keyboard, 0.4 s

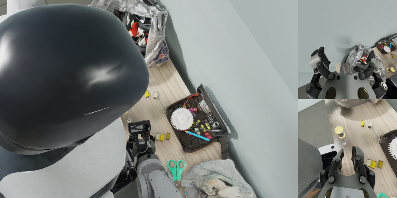R -41 1152 190, -25 56 79, 97 16 19, 25. L -90 875 658, 95 30 8, 9 -1 -100, 121. Camera 1204, 0 97 25, 100 0 0

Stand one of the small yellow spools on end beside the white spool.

R> d14 r7 s3 k13 e10 j13 x5
